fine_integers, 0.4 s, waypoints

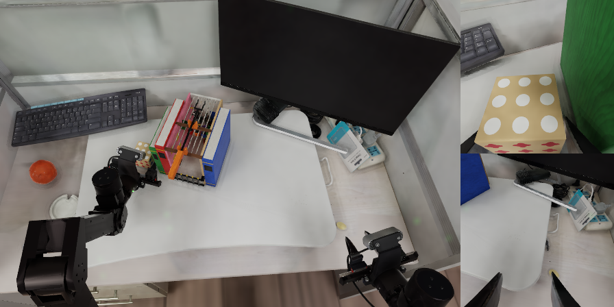R 205 -275 141, 88 20 -42, 22 -97 0, 46. L 496 262 24, 89 -29 -35, -32 -95 -2, 70. Camera 38 24 851, 49 -2 -87, -4 -100 0
20541,-27464,14131,-25380,-2901,-16144,4643,49648,26231,2422,24195,-4142,16766,6976

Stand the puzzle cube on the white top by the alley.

20515,-27438,14114,-25376,-2903,-16144,4616,48088,26501,1905,23066,-6314,15885,7028
